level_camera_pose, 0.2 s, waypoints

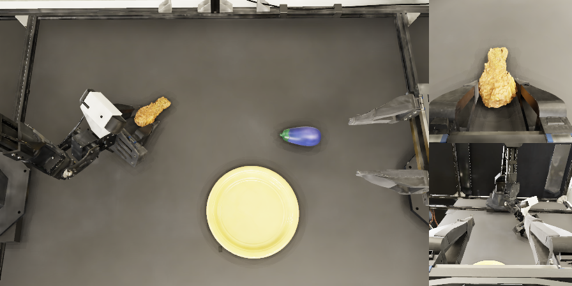R 184 474 158, -100 -4 -3, -3 -3 100, 63. L -149 769 319, 61 49 63, 71 1 -70, 41. Camera 784, -1 95 32, 100 1 0
R546618289400496497497497600063 L463692330561549563571501430041

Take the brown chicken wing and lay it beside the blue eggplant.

R543620293400505502501494600063 L463687330563546563571498430000
